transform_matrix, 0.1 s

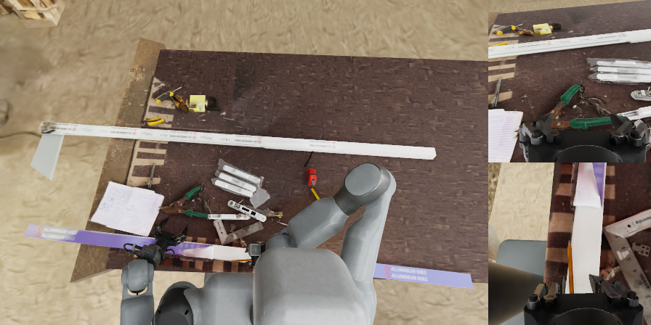R 167 34 72, -2 34 -94, 100 7 0, 41. L 294 323 142, 77 -23 -59, -28 -96 1, 89. Camera 59 59 1277, 41 0 -91, 2 -100 1
right matrix: -0.062 0.998 -0.021 0.167 0.937 0.065 0.342 0.034 0.343 0.001 -0.939 0.072; gripper: 0.041
left matrix: 0.569 -0.278 0.774 0.294 -0.155 -0.960 -0.232 0.323 0.807 0.012 -0.590 0.142; gripper: 0.089

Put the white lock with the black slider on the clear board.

right matrix: -0.064 0.998 -0.026 0.164 0.937 0.069 0.341 0.033 0.342 -0.003 -0.940 0.072; gripper: 0.042
